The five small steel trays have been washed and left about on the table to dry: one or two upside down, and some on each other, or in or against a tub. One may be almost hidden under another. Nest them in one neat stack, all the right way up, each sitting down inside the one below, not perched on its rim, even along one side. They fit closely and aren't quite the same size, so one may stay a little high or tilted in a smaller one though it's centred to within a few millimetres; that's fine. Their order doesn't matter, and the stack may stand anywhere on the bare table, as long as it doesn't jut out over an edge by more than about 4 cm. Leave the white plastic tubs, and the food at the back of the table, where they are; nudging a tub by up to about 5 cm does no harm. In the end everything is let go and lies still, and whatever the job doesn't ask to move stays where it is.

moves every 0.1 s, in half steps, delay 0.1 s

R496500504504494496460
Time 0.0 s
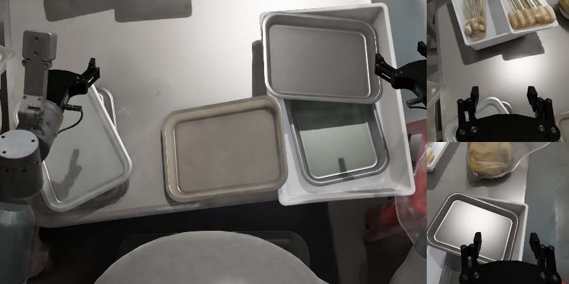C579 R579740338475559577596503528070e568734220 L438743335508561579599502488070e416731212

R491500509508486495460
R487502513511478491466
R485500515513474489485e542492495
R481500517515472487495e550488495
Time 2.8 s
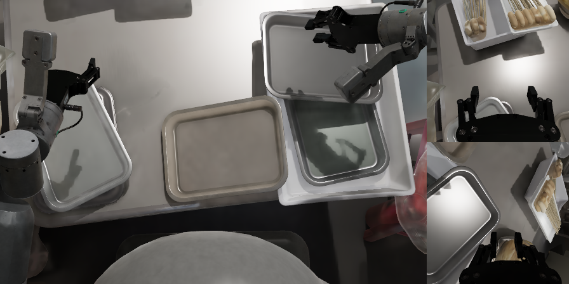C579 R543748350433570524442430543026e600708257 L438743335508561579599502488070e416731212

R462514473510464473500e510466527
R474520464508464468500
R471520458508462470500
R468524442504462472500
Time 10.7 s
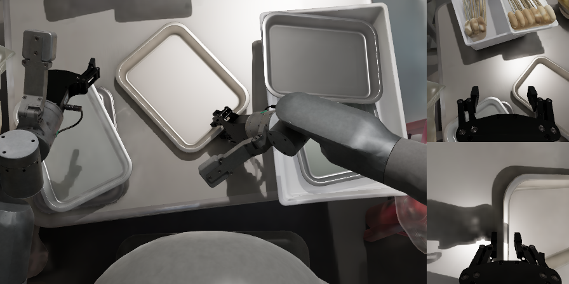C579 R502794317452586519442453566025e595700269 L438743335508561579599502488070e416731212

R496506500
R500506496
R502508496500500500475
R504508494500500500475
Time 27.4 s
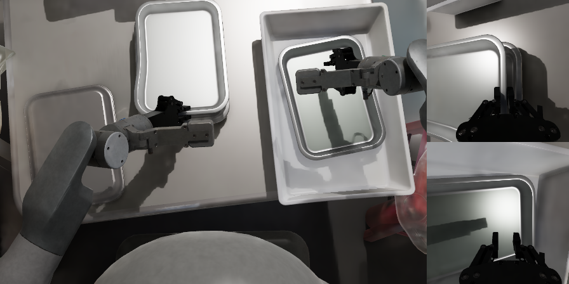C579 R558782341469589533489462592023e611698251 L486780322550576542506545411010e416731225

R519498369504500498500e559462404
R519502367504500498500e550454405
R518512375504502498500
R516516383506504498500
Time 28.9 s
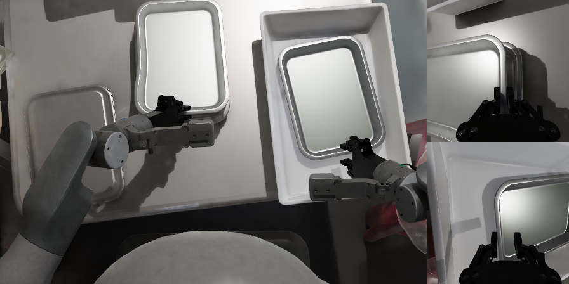C579 R563783302472586543491453588025e627681226 L487780322550576542506545411010e416731224

hold
L498510498502500498491
L498520494
L495532490500500498491
L495536492
L492532493
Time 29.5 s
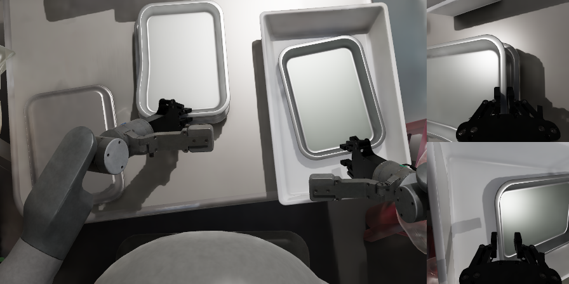C579 R563783302472586543491453588025e627681226 L487783321551574544506548412010e416731223

L494526496
L498516498
L500510498
L500504498500498500518
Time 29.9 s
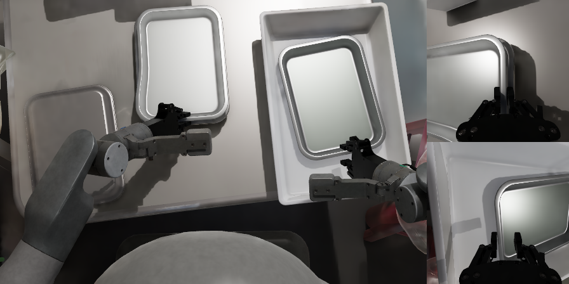C579 R563783302472586543491453588025e627681226 L486787321551574544506547412010e416731222

L498500500500498500518
L498494496500500500514
L496488494
L495482488
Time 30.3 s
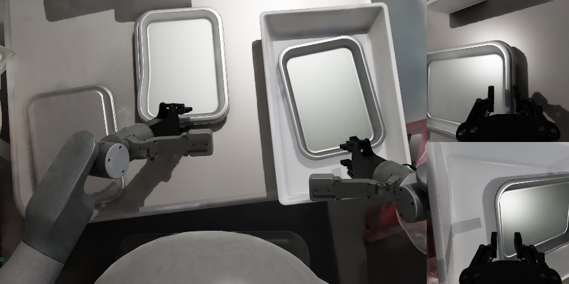C579 R563783302472586543491453588025e627681226 L487786321551573545507548413026e416731221

L495476484
L497474482
L497478484
L495490490
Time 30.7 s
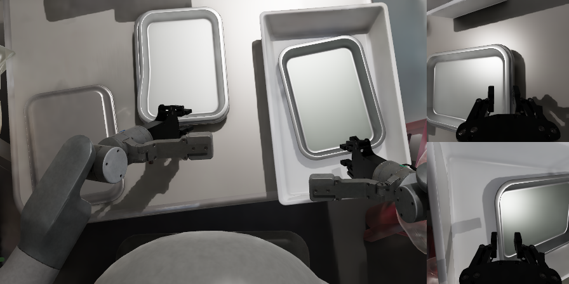C579 R563783302472586543491453588025e627681226 L487780318551573545507548413026e415730220

L494500496
L494506496
L496506496
L496506498
L496504498
L496504498
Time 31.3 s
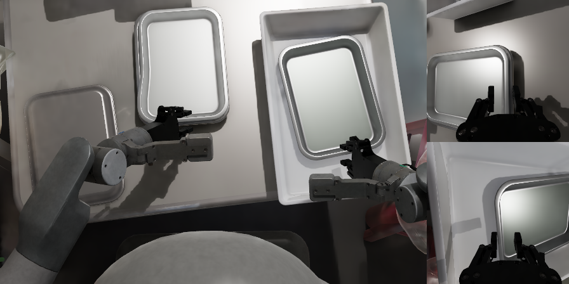C579 R563783302472586543491453588025e627681226 L487779317551573545507548413026e414730219

L496504500
hold
hold
hold
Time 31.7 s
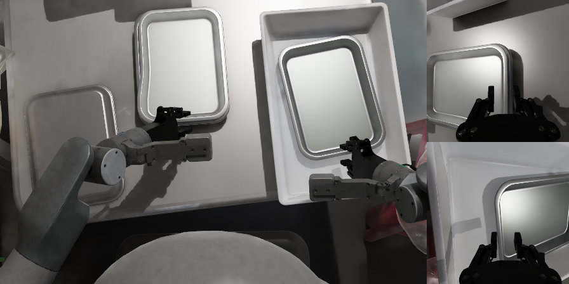C579 R563783302472586543491453588025e627681226 L486780317551574544507548412026e414730219

hold
R504512504500494500500 L496498502498492498540
R510522507500490500500 L492494503498486494540
R515534513500488498500 L489488507499478490531
R513538517500488498500 L483488509497472488512
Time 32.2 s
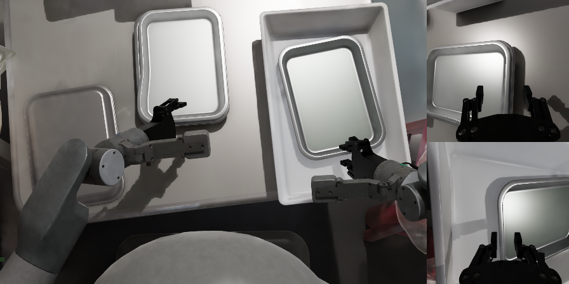C579 R564786302470586541486453587025e626683226 L485779318549573547514546413061e415730217

R507536516500494500500 L479488509495468486500
R505530518 L475488510495466486500
R501522514 L471488514495464484500
R499514512 L467488516495462484500
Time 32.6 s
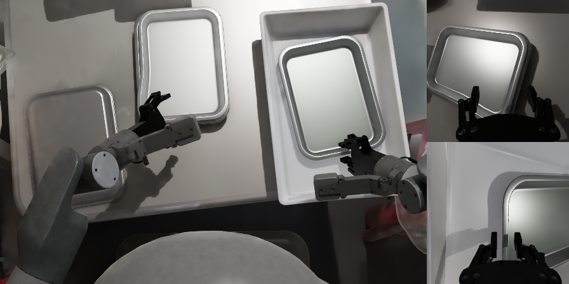C579 R565793305468586540483453587025e624688228 L480777320545571554535542416068e418731212

R502508506 L461490517495460484500
R504506502 L461490517495460484500
R504506500500498498475e498504498 L477494509497478490500e511502491
R506506498500498498474 L475496510497478490500
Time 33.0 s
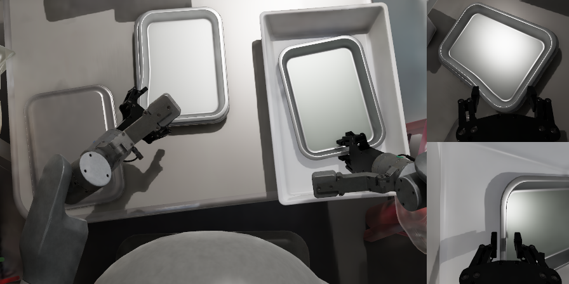C579 R564794306468586540483453586020e623689228 L472775324536568563562533429068e425733206

R504502498500500500484e500500500 L477498511498484496500e500500500
R504500500500500500491e500500500 L492498505500492498500e488498503
R504500500500500498490 L479496511496484494500
R504500500500500498490e500500500 L479496509496484494500e504502500
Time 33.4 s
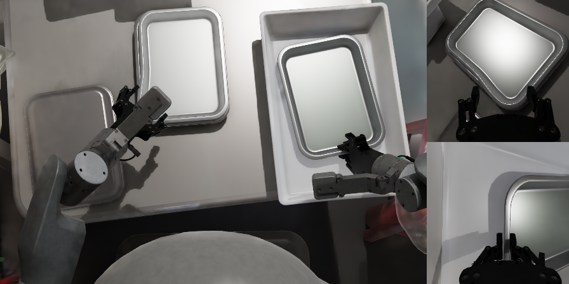C579 R564795306468586540482453586010e623690228 L468775325532568566571528435068e425733206

Re500500500 L492494505500494498500e492498503
R502498500 L477498511498484494500
Re500498500 L477498513498484496500e504502502
Re500498500 L492500505500492498500e490498505
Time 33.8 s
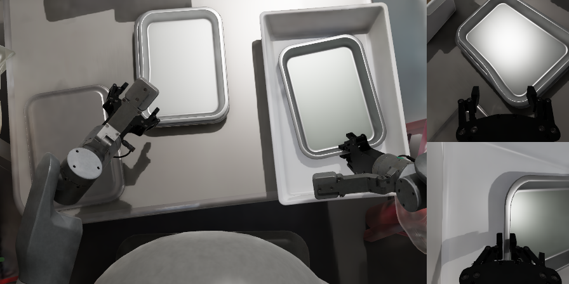C579 R565795306468586540482453586010e623690228 L464775327528568567578525443068e425733206

R498498500 L477500511496484494500
Re500498500 L475500510496484496500e504502504
Re500498500 L489498507500492498500e494498506
R500484502 L475502512498484494500
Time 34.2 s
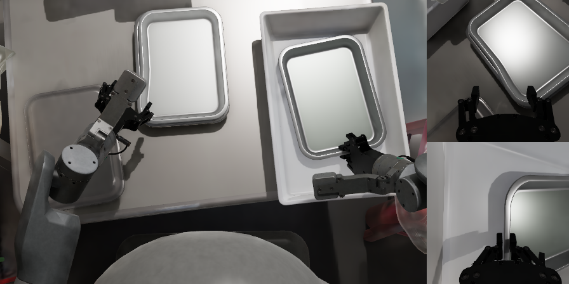C579 R565795305468586540482453586010e623690228 L460775329524568569584521449068e425733207

R500484502e504490498 L473502512496484496500e506502504
R502490504e502494500 L488500505498492498500e492498505
R500484502 L473500512496484494500
R500486502e504492498 L473502512498484496500e508502507
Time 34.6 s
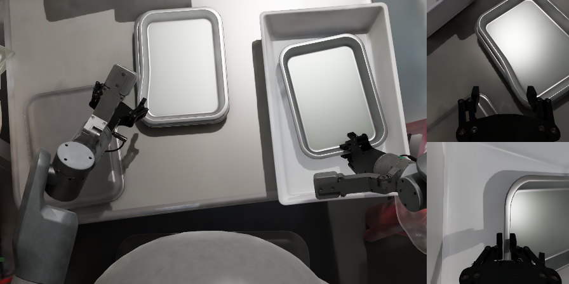C579 R565793305468586540482453587010e624688228 L456775331520569569589517457068e425733208

R500492502e502496500 L489498507500492498500e496500506
R500470500 L475504512496484496500
R498470500e508480497 L469502514496484496500e507502511
R500482506e504490498 L487498507500492498500e493500508
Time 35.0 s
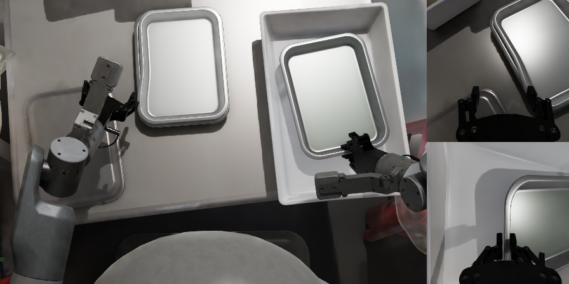C579 R565789305468586540482453587010e625686227 L451776333515570570593514466068e425733210

R500468502 L471504512496484496500
R500468502e506480496 L473504512496486496500e509504511
R502482506e504490498 L487498509500492498500e495500508
R490468503 L471504514496482496500
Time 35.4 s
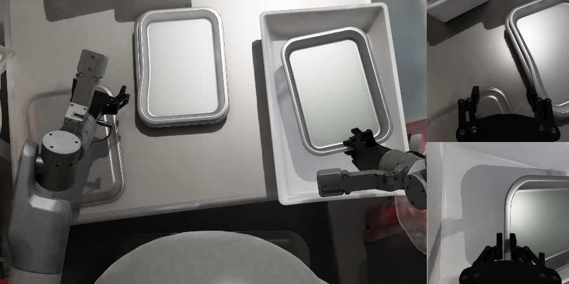C579 R565784305468586540482453586010e626682227 L447776335512571570596511473068e426734211

R490468501e504486498 L469506512496484496500e509504513
R493480508e502492500 L487500509500492498500e495500508
R490468505 L471504514496484496500
R490468503e504486498 L471504512496484496500e509502515
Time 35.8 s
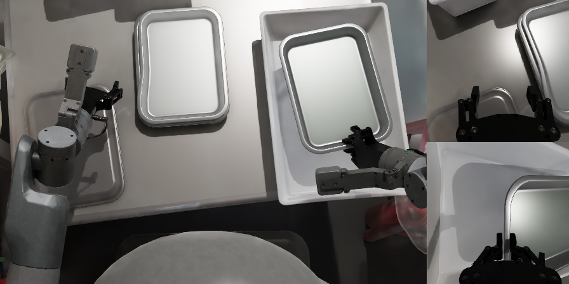C579 R563779305468586540482454587010e627680227 L442777337507572569598507483068e426734213

R493478508e502492498 L487500509500492498500e497500508
R467478510504500500490 L473508512496484496500
R465480508e498512506 L471506512496486498500e507502515
R474486506e498506504 L489500507500494498500e493498510
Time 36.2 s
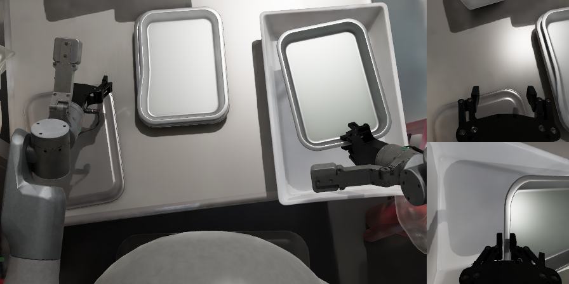C579 R560774307469586541482453586010e627680227 L437778339502573568600504493068e428734216

R465478510504500502490 L473506512496486498500
R467478510e496514506 L471508510496486498500e507502516
R474484506e498510504 L491500509500492498500e495498510
R451490511 L481506509498488498500
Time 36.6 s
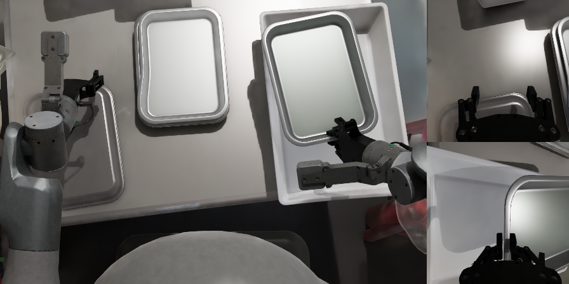C579 R554771308467585542482451585010e626683228 L433779341498574567600502501068e428735219

R451492509e485538517 L481506509496490500500e501500514
R415480516506500506490 L473508512496484498500
R402486524504504502490 L473508512496484498500
R415486514502500506490e468556534 L485506507498490498500e505500514
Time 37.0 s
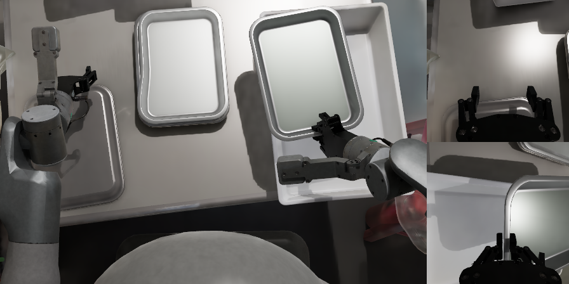C579 R547770310470585543483450585010e623689231 L429780342493576565600502508068e429735221

R415486518504500506490 L489502507498492498500
R402496526 L492504503
R368496525502500506490 L498500504
R372500528500504506490
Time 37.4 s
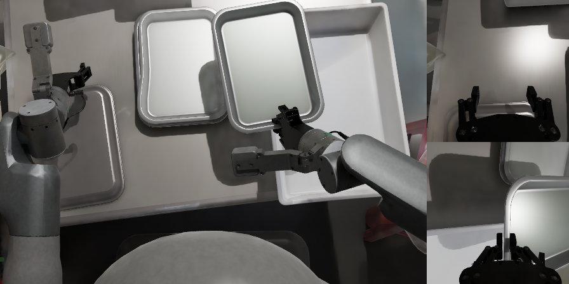C579 R526769314468584545486449585010e612703241 L426781344490577563599500515068e430735224

R372506528498504506490
R374514526498504506490 Le488498499
R378520526496506504490 Le486498499
R392526521494508504490
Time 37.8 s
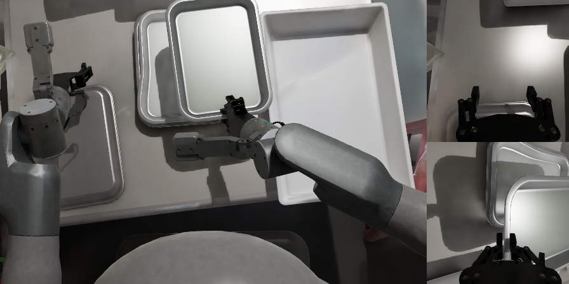C579 R502772319468584544491451587010e594715253 L426781344491577563599500515068e429735224

R402528520496506506490
R431526515498506504490
R451520509496504502490
R476510504
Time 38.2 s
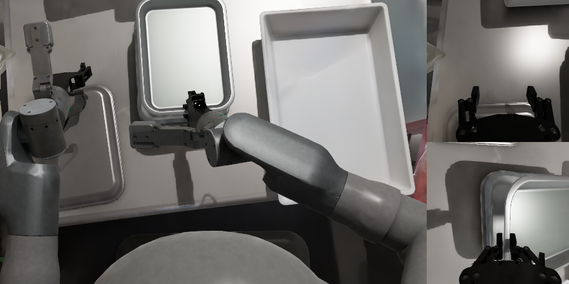C579 R486778322468585543496454589010e578720258 L426781344490577563599500515068e429734224

R488502503e488508495
R496498502e494506494
R496500498
R496498498
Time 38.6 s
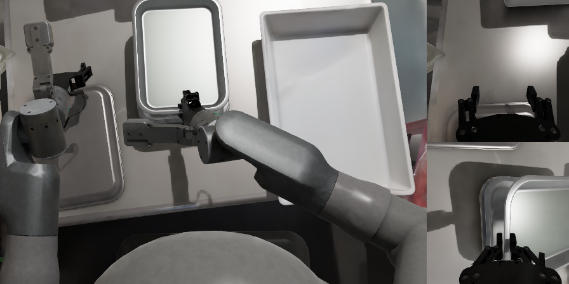C579 R485779323468585542497455589010e575721258 L426781344490577563599500515068e428734224

R496498500
R496498500
hold
hold
hold
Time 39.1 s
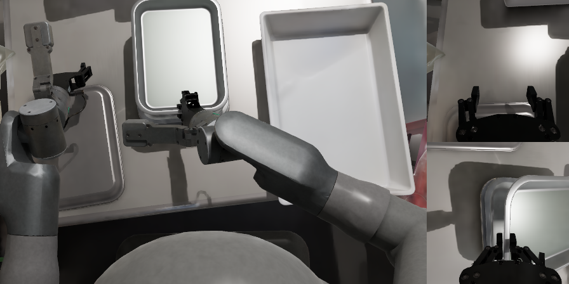C579 R484778323468585542497455589010e575721258 L426781344490577563599500515068e428734224

hold
R500510500 L496514498
R500520500502500500490 L494528498500498500500
R500532500504500500490 L494544494
R500538498 L496552494500498500500
R502534496 L499546488
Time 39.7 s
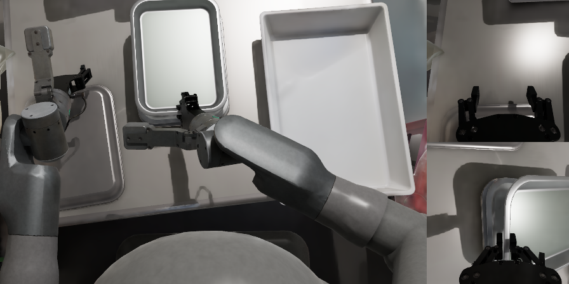C579 R484782323468584544496452588010e574723256 L425787344489576564599500516068e428734223

R502526498 L501538482
R504516500 L508524474
R508510501e501506488 L510516465498504500500
R512504501e505506488 L521506453500508500500
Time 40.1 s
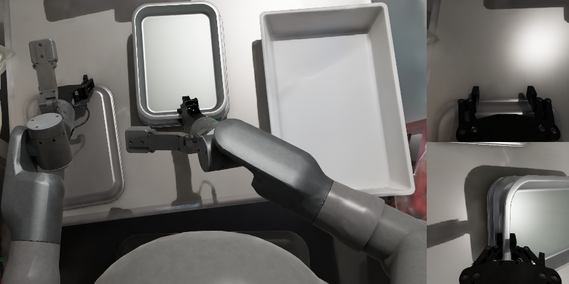C579 R484787323468584544496452588010e573724254 L425793340489577563599500516068e428734220

R514504499 L526502446500512500500
R512502499 L530504434498514500500
R512502501 L531504430498516502500
R508500501500500500517 L526504440498514500500
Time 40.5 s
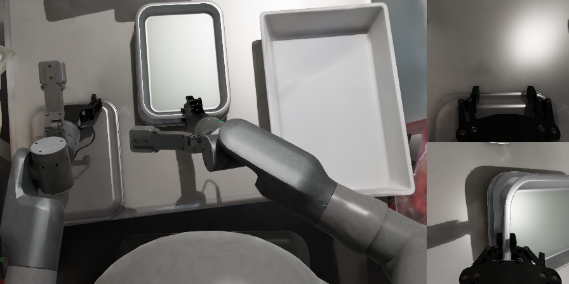C579 R486787323467584544496452588010e574725253 L430793330494576564600500508068e425733210

R506498500500502500517 L521504449500512500500
R504494498500502500515 L512496471500508500500
R504490496 L507492484
R507480490 L504474496502500500500
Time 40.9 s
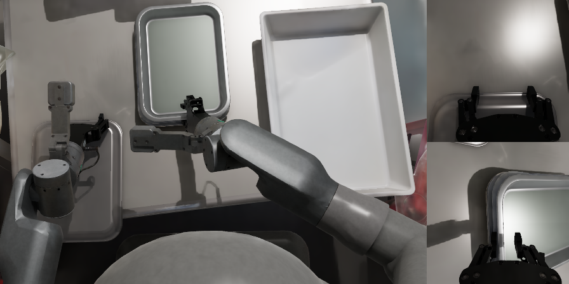C579 R486786323467583545497452588026e575724253 L433793322499577564600501502068e422731202

R507472484 L502464500506500502500
R505472484 L505462488514498505483
R505474484 L504462476522496505483
R507486492 L509474453526496504488
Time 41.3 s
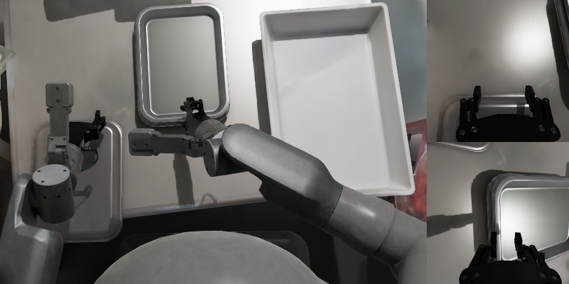C579 R486780320467583545497452588026e577724253 L433786322496571570600503503059e422730197

R504498498 L510482437530496504500
R506504498 L511488421528496500500
R506504498 L512490413526496496500
R506504498e497506490 L510490408527496490500
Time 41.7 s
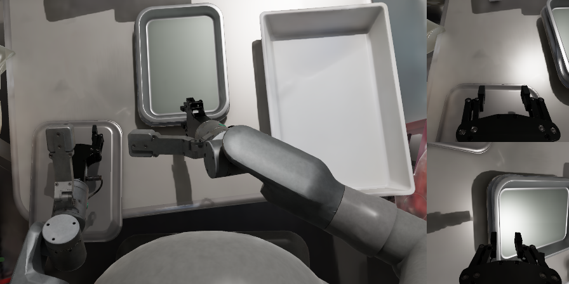C579 R486778320467583545497452587026e577723253 L435780311492553585600503507052e423722181

R504504498e495508490 L510490404525496486500
R498504496 L505496400521496479500
L505496398520498473500
L501500398518496469500
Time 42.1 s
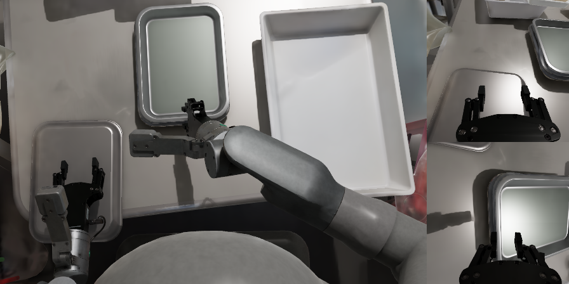C579 R487779319468583544497452588026e577724252 L437775294496534594599488509052e424711167

L501502398516496465500
L500506406513494463500
L502508414511494461500
L503510428509494460500
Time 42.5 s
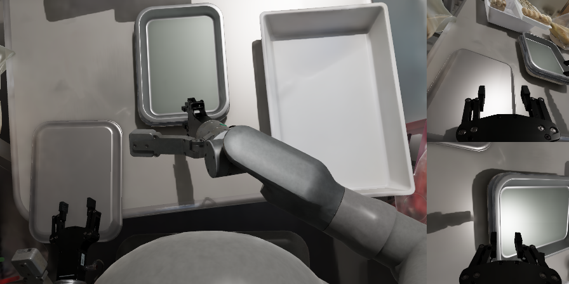C579 R487779320468583545497452588026e577724252 L437774275499522598591461510052e423702160

L502514438507496462500
Re495508490 L501516448507494462500
Re493508487 L501518454507492462500
R498502496 L503518460505492460500
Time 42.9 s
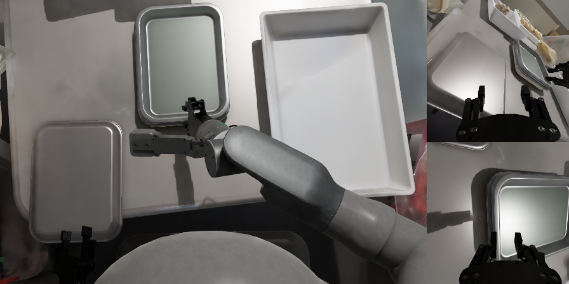C579 R487779320468583545497452588026e576725251 L436777263499516599575435511052e421700159

L500520466505490460500
L500524472505490460500
L500526476503488460500
L497524484503488462500
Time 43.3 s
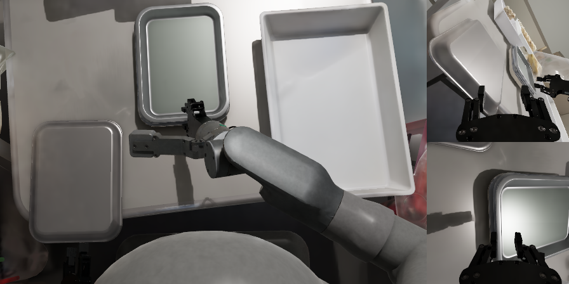C579 R487779319468583545497452588026e576725251 L436781257496514599552416514052e424702159

L497524488502488464500
L495524492500488468500
L496522494500488470500
L496520498500490474500
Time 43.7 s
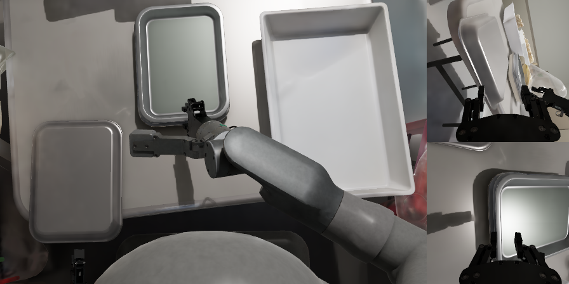C579 R487779319468584545497452588026e576725250 L435786254491515598528405517052e428704160

L496520500500490476500
Re495506490 L496518500502490476500
Re493508489 L498518500502490476500
L498516500499492482500
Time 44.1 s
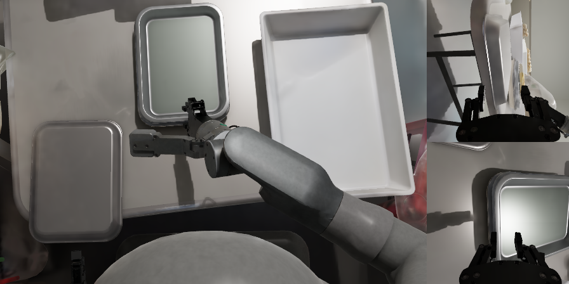C579 R487779320468583545497452588026e576726250 L434790253488517598511402519052e430706161

L498510502501494486500
L498506500501496492500
hold
hold
